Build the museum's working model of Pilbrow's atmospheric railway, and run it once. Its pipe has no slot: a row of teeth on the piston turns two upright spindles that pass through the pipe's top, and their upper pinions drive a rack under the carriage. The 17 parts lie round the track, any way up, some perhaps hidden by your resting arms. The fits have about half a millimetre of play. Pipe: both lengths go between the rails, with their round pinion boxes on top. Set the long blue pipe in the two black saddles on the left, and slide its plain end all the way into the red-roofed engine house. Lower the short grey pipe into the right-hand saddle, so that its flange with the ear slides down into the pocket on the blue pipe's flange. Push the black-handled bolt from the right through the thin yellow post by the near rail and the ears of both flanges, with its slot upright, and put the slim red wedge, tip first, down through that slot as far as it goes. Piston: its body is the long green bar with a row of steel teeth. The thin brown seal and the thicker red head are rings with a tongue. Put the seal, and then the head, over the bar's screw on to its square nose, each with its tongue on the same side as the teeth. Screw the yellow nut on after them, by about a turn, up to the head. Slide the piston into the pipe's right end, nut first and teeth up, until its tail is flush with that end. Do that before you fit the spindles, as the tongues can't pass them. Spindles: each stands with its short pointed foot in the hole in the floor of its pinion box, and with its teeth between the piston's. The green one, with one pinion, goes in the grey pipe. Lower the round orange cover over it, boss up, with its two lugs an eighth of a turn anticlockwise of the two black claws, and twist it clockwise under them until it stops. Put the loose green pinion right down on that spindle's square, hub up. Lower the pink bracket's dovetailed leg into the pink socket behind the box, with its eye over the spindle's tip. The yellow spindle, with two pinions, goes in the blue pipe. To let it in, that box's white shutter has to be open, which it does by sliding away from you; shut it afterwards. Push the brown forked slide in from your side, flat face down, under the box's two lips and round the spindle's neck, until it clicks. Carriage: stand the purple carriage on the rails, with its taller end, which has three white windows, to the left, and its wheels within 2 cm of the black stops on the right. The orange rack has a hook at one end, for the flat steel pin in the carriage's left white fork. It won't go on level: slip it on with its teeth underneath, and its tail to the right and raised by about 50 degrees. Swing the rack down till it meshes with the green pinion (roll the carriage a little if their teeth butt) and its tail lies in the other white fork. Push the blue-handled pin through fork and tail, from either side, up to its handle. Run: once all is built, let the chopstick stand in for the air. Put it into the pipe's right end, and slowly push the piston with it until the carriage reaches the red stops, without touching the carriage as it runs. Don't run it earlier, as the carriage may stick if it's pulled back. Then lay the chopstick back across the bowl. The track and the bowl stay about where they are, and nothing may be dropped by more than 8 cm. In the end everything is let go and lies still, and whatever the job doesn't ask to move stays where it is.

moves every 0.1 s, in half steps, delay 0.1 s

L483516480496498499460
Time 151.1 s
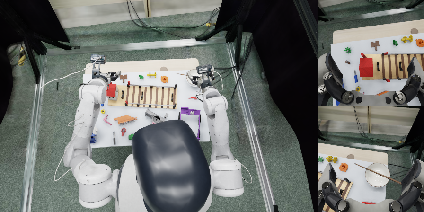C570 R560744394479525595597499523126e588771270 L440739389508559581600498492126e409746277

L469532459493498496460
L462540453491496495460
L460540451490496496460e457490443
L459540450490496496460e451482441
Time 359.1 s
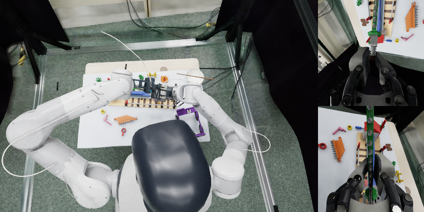C570 R490752363410538522511472595008e602749297 L470721356498592538490538408009e407652288

L499502501479498503492
L499500504489500501492e520486504
L498500506e510490498
L496498502
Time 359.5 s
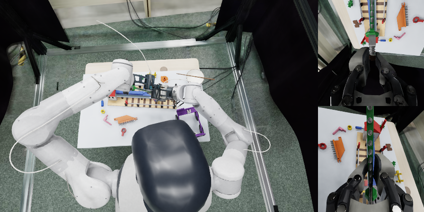C570 R490752363410538522511472595008e602749297 L470721356497596528490528404009e411651290

hold
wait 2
L504500498503502503492
L507500498506506505492
L510504498504504504492
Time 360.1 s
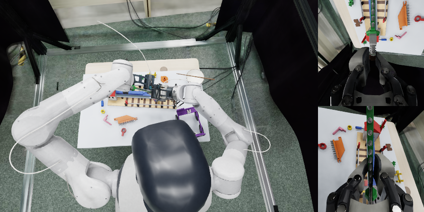C570 R490752363410538522511472595008e602749297 L469721356496595530489529405009e411650290

L513508501
L510508501e513490501
L510510501e513490501
L506510502
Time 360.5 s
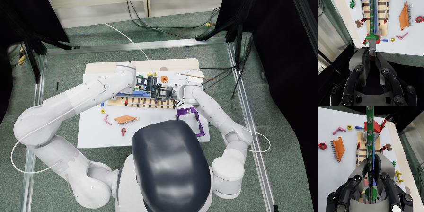C570 R490752363410538522511472595008e602749297 L472723356496595531487530406009e413649290

L506508502
L507510501
L509512502
L509510502
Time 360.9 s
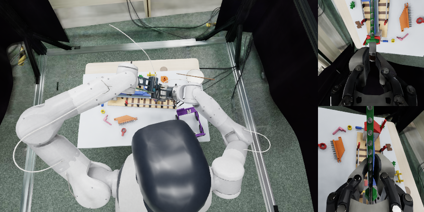C570 R490752363410538522511472595008e602749297 L473724356495595531487531406009e414649291

L509510502
L509510502
L510512504
L511512502
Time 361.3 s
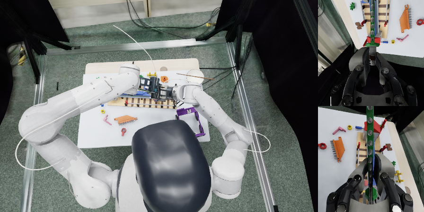C570 R490752363410538522511472595008e602749297 L474726357495595532487531406009e415649292

R499496499 L513514501
R497496497 L516514500
R497496497 L514514499
R497494497 L514514499
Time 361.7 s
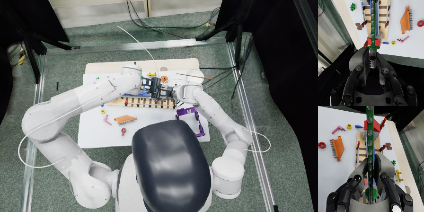C570 R490753363411539522511472595008e603749297 L476728357495595532488531406009e417649293

R497494497 L500500500500500500492
R496492496 L500500500
R496492496
R496494496
R496494496
R496494496 L503504500
R496494496 L504506498498502496492
R496494496 L507508498
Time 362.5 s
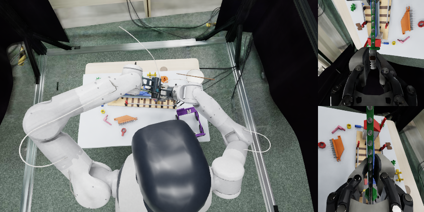C570 R491753364411539522511472595008e603749297 L476728358495595532487531406009e417649294

R496494496 L508510497
R496492496 L511512499
R494492495 L514514499
R494490495 L515514498
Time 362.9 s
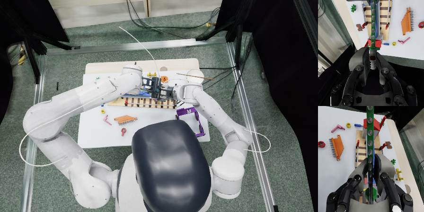C570 R491754364411540523512472595008e603749297 L476729358495594532487532406009e417650294

R491488492 L500500500500500500492
R491486492 L500500500
R491486492
R491486492
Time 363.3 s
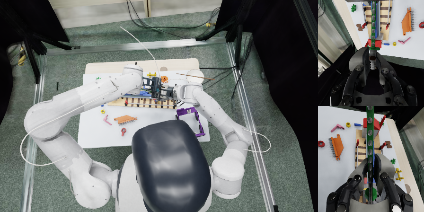C570 R491754364411540523512472595008e603749297 L476729359495594532487532406009e417650295

R491486492
R491488492 L504504498497502497492
R491488492 L505504497497504495492
R491486492 L507506498
R491486492 L508508497
R491486492 L513510498
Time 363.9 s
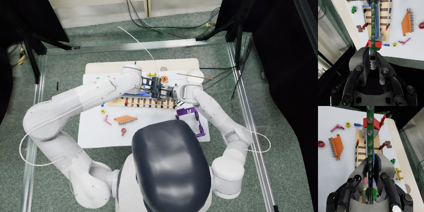C570 R491754364411540523512472595008e603749297 L476729359497595532487531406009e417651295

R491486492 L515512498
R490486491 L517514496
R488484489503496505492 L500500500500500500492
R487482488503496505492 L500500500
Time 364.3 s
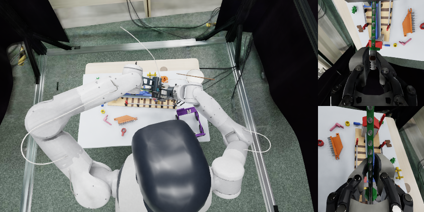C570 R492755365412540523512472595008e603749297 L477730359496594533487532406009e417651295

R487482488502496504492
R489482488
R489482488
R488482489502496504492 L500500500
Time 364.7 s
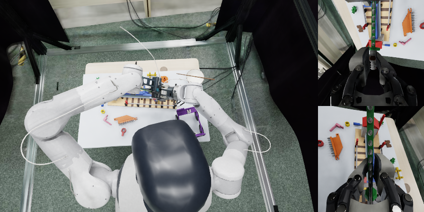C570 R492754365411540524513472595008e603749297 L477730359496595532486532406009e417651295

R488484489502496504492
R488484489502496504492 L496496499
R489484488502496504492 L491492498
R491484489 L493492499
R491488492 L496496502
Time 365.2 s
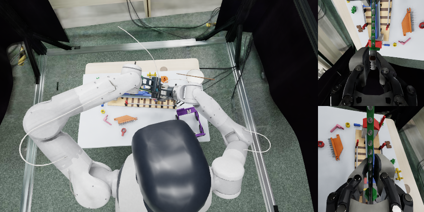C570 R491754364411540523512472595008e603749297 L476729359497595532486531406009e417650294

R493490493 L497498503
R493490493 L497500503
R493490493 L497500503
R493490493 L497498503
R493490493 L497498503
R493490493 L497500503
R493490493 L497500503501496511492
R493490493 L497500503503492521492
R494490492 L500500503502496515492
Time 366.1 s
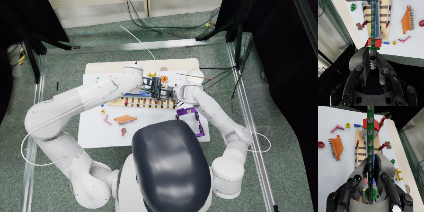C570 R491753364411539523512472595008e603749297 L476729359491594532486531406009e418650295

R494490492
R494490492
R494490492
R494490492
R494490492
R494490492
R494490492
R494490492
R494490492
R494490492
R494490492
R494490492
R494490492
R494490492
R494490492
R494490492
R494490492
R494490492
R494490492
R494490492
R494490492
R494490492
R494490492
R494490492
R494490492
R494490492
R494490492
R494490492
R494490492
R494490492
R494490492
R494490492 L504500501498504487492
R494490492 L508502499494508476492
